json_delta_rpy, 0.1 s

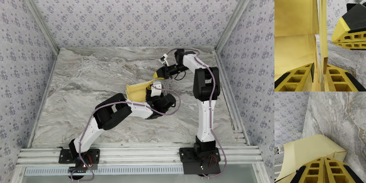R 422 -99 104, -11 90 -41, 33 -36 -87, 0. L 364 -71 80, 96 19 -21, 18 -98 -4, 14. Camera -186 15 942, 52 -1 -86, -1 -100 0

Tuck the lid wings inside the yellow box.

{"left": {"position": {"x": 0.2, "y": 0.5, "z": -0.3}, "rotation": {"roll": 0.2, "pitch": -0.1, "yaw": -0.2}, "grip": 0.06}}
